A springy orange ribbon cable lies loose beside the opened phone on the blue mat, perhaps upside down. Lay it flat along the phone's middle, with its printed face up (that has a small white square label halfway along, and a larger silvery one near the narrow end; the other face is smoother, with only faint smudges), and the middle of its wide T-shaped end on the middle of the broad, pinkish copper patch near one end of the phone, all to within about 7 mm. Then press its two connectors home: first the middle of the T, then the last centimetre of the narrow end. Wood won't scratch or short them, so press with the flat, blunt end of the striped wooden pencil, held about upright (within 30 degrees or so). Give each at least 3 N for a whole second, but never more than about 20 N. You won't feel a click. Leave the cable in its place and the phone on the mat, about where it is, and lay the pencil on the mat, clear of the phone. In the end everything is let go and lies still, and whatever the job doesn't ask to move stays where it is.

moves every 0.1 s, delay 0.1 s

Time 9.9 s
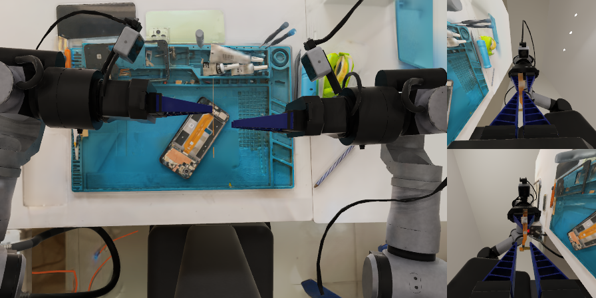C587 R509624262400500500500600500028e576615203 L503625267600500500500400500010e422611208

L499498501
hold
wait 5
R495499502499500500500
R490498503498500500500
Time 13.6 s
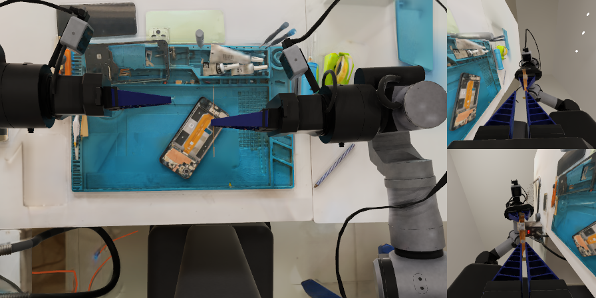C587 R501624262400502500502600497009e580613203 L482625272597522511523403489022e408605203

R502517497495501483492 L460500512514490523500
R498519496493501477492 L463500512514491523500
R495517495493501474492 L465500512515491523500e479486480
R494516495493501474492 L467500512515491522500e483487479
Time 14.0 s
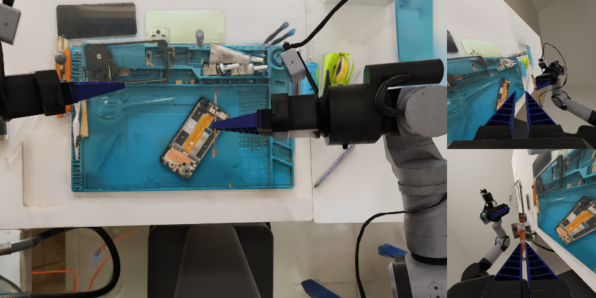C587 R502632262404528501528595488009e585611203 L467626277583547529553418479022e396598195

R492515495494502475492 L468499511515490522500
R492516495494503475492 L468499511515490523500
R492516495494504475492 L470499510515491522500
R492517495494504475492 L470500511515491522500
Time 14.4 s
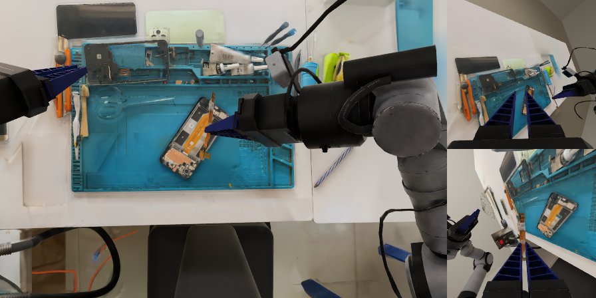C587 R500639260422562501560576475009e588607209 L452626283558563552581446475022e390593188

R492518495494504475492 L468501511515491522500
R491518495495505475492 L468500511516491522500
R491520495495506475492 L470501509514491520500e508514485
R491522494495507475492 L474502507512492517500
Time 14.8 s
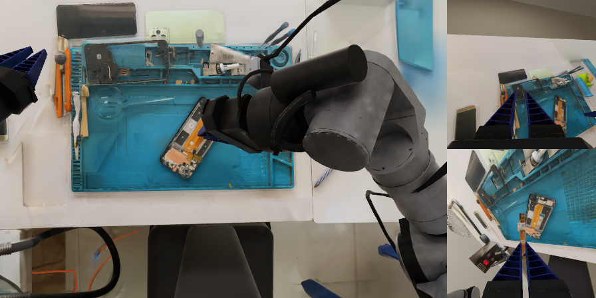C587 R497648258450586501580547463009e580602221 L437626289526563573596482480022e389592182

R493525496496509475492 L481502505508495511500
R493527496496510475492 L489504501504497507500
R494531496497510478492e461486521 L496503500502499503500
R496533497498511480492e464485517 L502503498
